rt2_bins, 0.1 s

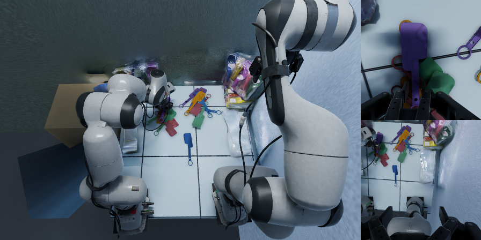R 271 -320 614, 0 0 -100, 0 -100 0, 90. L 535 78 31, -1 0 -100, -24 -97 0, 29. Camera -171 4 1183, 48 -2 -88, -7 -100 -1

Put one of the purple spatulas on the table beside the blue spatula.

0 128 128 128 128 128 128 0 128 128 128 128 128 128 172
